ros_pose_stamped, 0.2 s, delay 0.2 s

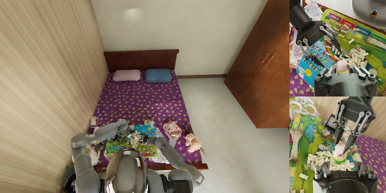R 500 -1 367, 49 67 -55, 85 -24 47, 66. L 495 36 387, 3 -33 -94, -43 85 -31, 32. Camera -95 -66 1607, 70 -2 -72, -6 -100 -3
right_pose: {position: {x: 0.4996, y: -0.0012, z: 0.3673}, orientation: {x: -0.636, y: -0.611, z: -0.465, w: 0.080}}
right_gripper: {position: 0.0659}
left_pose: {position: {x: 0.4953, y: 0.0362, z: 0.3873}, orientation: {x: 0.218, y: -0.961, z: 0.168, w: 0.021}}
left_gripper: {position: 0.0322}

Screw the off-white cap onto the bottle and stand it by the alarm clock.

right_pose: {position: {x: 0.4842, y: -0.0701, z: 0.3845}, orientation: {x: -0.637, y: -0.611, z: -0.464, w: 0.076}}
right_gripper: {position: 0.0656}
left_pose: {position: {x: 0.4954, y: 0.1428, z: 0.3903}, orientation: {x: 0.310, y: -0.934, z: 0.162, w: 0.077}}
left_gripper: {position: 0.0000}
